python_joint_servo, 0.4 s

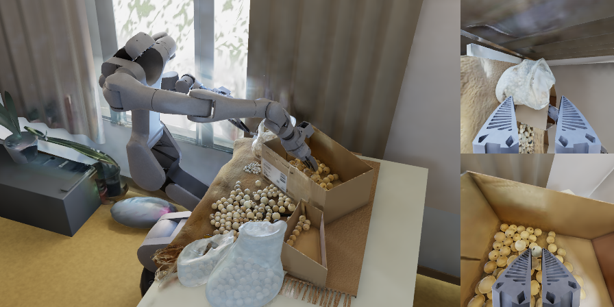R joints 8 -6 -112 -64 94 -38 0, 657 152 71, 39 41 -83, 84 -53 13, 26. L joints 154 -17 -14 -164 -97 20 25, 359 268 174, 93 1 -37, 37 -2 93, 119. Camera 880 -1466 1232, -28 78 -56, 94 34 0
right.servo_j([0.141, -0.101, -1.954, -1.109, 1.643, -0.667, 0.001])
right.gripper.move(0.026)
left.servo_j([2.685, -0.293, -0.244, -2.854, -1.693, 0.346, 0.434])
left.gripper.move(0.119)

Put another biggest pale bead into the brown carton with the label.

right.servo_j([0.138, -0.097, -1.958, -1.104, 1.642, -0.664, 0.002])
right.gripper.move(0.022)
